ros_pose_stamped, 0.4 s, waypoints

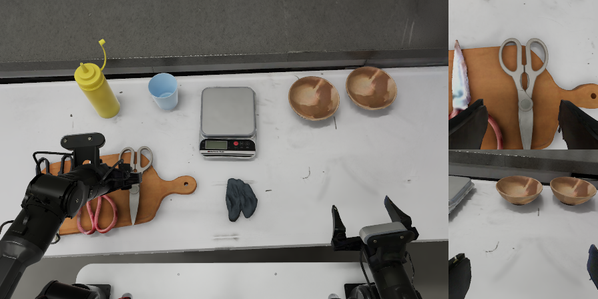R 177 -275 129, 93 10 -34, 13 -99 7, 99. L 249 236 146, 47 -7 -88, 0 -100 8, 60. Camera -3 -4 863, 39 1 -92, -1 -100 -1
right_pose: {position: {x: 0.1768, y: -0.2755, z: 0.1290}, orientation: {x: -0.817, y: -0.071, z: -0.572, w: 0.009}}
right_gripper: {position: 0.0992}
left_pose: {position: {x: 0.2487, y: 0.2363, z: 0.1455}, orientation: {x: 0.970, y: 0.009, z: 0.241, w: 0.038}}
left_gripper: {position: 0.0603}

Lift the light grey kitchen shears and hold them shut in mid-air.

left_pose: {position: {x: 0.2603, y: 0.2243, z: 0.1355}, orientation: {x: 0.989, y: 0.022, z: 0.147, w: 0.012}}
left_gripper: {position: 0.0599}
